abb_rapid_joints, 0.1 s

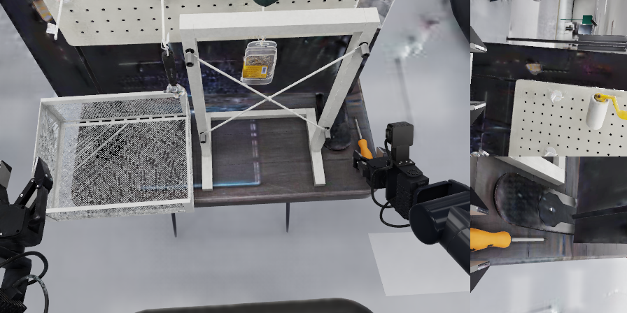R joints -21 -42 47 -69 -58 12 -10, 527 -338 29, 73 8 -68, 11 -99 0, 49. L joints 52 66 5 -134 48 -22 38, 389 326 339, 100 1 -9, 2 -100 8, 54. Camera 137 0 925, 41 -1 -91, -3 -100 0
T_ROB_R: MoveAbsJ [-20.6,-42.5,47.0,-68.6,-57.6,12.5,-9.7], vmax, fine, tool0;
T_ROB_R: g_MoveTo 49.5;
T_ROB_L: MoveAbsJ [52.1,65.8,5.0,-133.6,48.3,-21.5,38.1], vmax, fine, tool0;
T_ROB_L: g_MoveTo 53.6;

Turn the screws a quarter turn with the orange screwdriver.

T_ROB_R: MoveAbsJ [-18.6,-47.2,45.7,-77.0,-60.5,15.0,-12.9], vmax, fine, tool0;
T_ROB_R: g_MoveTo 50.3;
T_ROB_L: g_MoveTo 55.4;
